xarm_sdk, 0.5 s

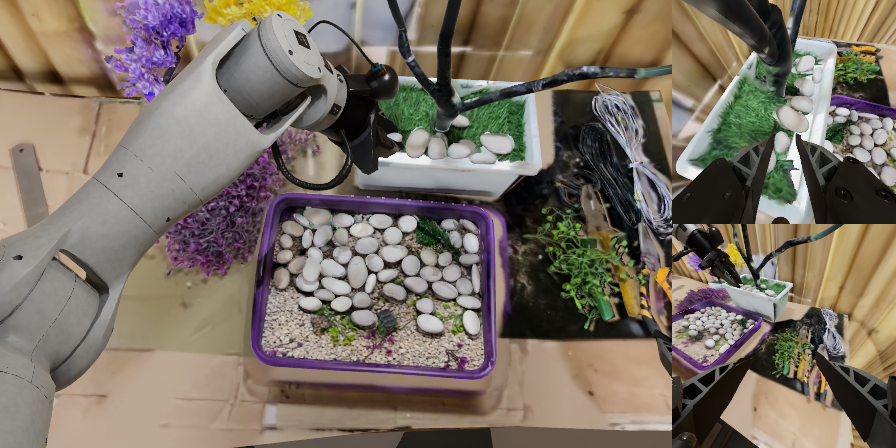R 255 -409 175, 75 31 -59, 38 -93 0, 82. L 525 -107 116, 14 -58 -80, -97 -24 0, 30. Camera 110 -20 827, 38 -1 -92, -2 -100 0
right.set_servo_cartesian([255.1, -409.3, 174.6, -179.8, -54.1, 22.1])
right.set_gripper_position(850)
left.set_servo_cartesian([524.9, -107.3, 116.4, -179.9, -37.1, -76.2])
left.set_gripper_position(305)

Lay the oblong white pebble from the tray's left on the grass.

left.set_servo_cartesian([512.7, -98.5, 137.9, -180.2, -37.2, -76.0])
left.set_gripper_position(314)
